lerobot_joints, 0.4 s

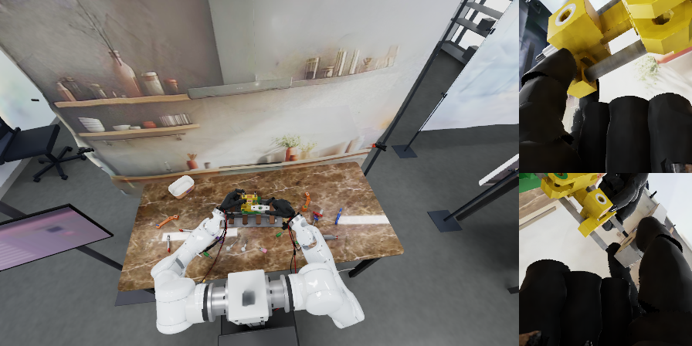R joints -105 -61 87 -120 -18 -8 11, 415 -104 290, 10 99 -1, -99 10 0, 21, tips 11 -125 206, 17 -157 189, -24 -127 100, -12 -128 91, 9 -120 81. L joints 56 -61 -31 -69 -16 -34 15, 524 7 243, -9 -96 25, 100 -10 0, 18, tips -19 129 201, -11 150 191, -28 125 101, -16 123 93, 2 118 87. Camera -116 -40 1262, 62 -4 -79, -9 -100 -2
{"right_j1.pos": -104.7, "right_j2.pos": -60.6, "right_j3.pos": 86.7, "right_j4.pos": -120.5, "right_j5.pos": -18.0, "right_j6.pos": -7.9, "right_j7.pos": 10.5, "right_grip.pos": 22, "right_thumb_x.pos": 11.2, "right_thumb_y.pos": -125.1, "right_thumb_z.pos": 206.1, "right_index_x.pos": 17.4, "right_index_y.pos": -157.4, "right_index_z.pos": 188.6, "right_middle_x.pos": -24.2, "right_middle_y.pos": -126.8, "right_middle_z.pos": 99.8, "right_ring_x.pos": -12.4, "right_ring_y.pos": -128.4, "right_ring_z.pos": 91.3, "right_little_x.pos": 8.7, "right_little_y.pos": -119.9, "right_little_z.pos": 81.4, "left_j1.pos": 56.5, "left_j2.pos": -60.9, "left_j3.pos": -30.8, "left_j4.pos": -68.9, "left_j5.pos": -16.3, "left_j6.pos": -33.9, "left_j7.pos": 15.2, "left_grip.pos": 18, "left_thumb_x.pos": -18.6, "left_thumb_y.pos": 129.4, "left_thumb_z.pos": 201.4, "left_index_x.pos": -10.9, "left_index_y.pos": 149.6, "left_index_z.pos": 190.6, "left_middle_x.pos": -28.3, "left_middle_y.pos": 125.3, "left_middle_z.pos": 100.5, "left_ring_x.pos": -16.3, "left_ring_y.pos": 122.7, "left_ring_z.pos": 92.8, "left_little_x.pos": 2.3, "left_little_y.pos": 117.8, "left_little_z.pos": 86.5}

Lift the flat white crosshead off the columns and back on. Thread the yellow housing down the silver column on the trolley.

{"right_j1.pos": -104.7, "right_j2.pos": -60.6, "right_j3.pos": 86.7, "right_j4.pos": -120.5, "right_j5.pos": -18.0, "right_j6.pos": -7.9, "right_j7.pos": 10.5, "right_grip.pos": 0, "right_thumb_x.pos": 10.6, "right_thumb_y.pos": -125.6, "right_thumb_z.pos": 206.2, "right_index_x.pos": 17.2, "right_index_y.pos": -157.8, "right_index_z.pos": 188.8, "right_middle_x.pos": -24.2, "right_middle_y.pos": -126.8, "right_middle_z.pos": 99.8, "right_ring_x.pos": -12.4, "right_ring_y.pos": -128.4, "right_ring_z.pos": 91.3, "right_little_x.pos": 8.7, "right_little_y.pos": -119.9, "right_little_z.pos": 81.4, "left_j1.pos": 56.7, "left_j2.pos": -62.2, "left_j3.pos": -30.4, "left_j4.pos": -66.0, "left_j5.pos": -15.7, "left_j6.pos": -35.8, "left_j7.pos": 15.4, "left_grip.pos": 0, "left_thumb_x.pos": -19.2, "left_thumb_y.pos": 130.2, "left_thumb_z.pos": 201.2, "left_index_x.pos": -10.9, "left_index_y.pos": 149.5, "left_index_z.pos": 190.5, "left_middle_x.pos": -28.3, "left_middle_y.pos": 125.3, "left_middle_z.pos": 100.5, "left_ring_x.pos": -16.3, "left_ring_y.pos": 122.7, "left_ring_z.pos": 92.8, "left_little_x.pos": 2.3, "left_little_y.pos": 117.8, "left_little_z.pos": 86.5}
